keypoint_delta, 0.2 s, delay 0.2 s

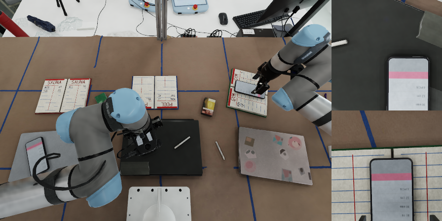R 461 627 370, 0 100 0, -30 0 -95, 87. L -80 584 118, 0 100 0, -92 0 -38, 87. Camera 691, 1 94 35, 100 -1 0

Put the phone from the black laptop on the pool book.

R469451474526500493473500508 L479547494497501499505500502
